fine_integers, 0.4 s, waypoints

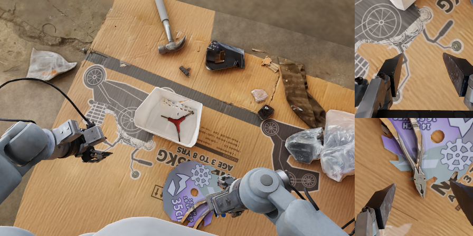R 267 -71 96, 4 17 -98, 82 56 13, 70. L 317 297 127, 32 -38 -86, -77 -64 -1, 49. Camera 97 22 1197, 32 9 -94, 26 -97 0
26704,-7058,9569,-14222,-27392,-2685,6968,31667,29701,12688,25688,-12144,6956,4936

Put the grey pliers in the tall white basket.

24555,-3404,7219,-10969,-29168,-602,6880,31721,29763,12692,25702,-12123,6964,5037
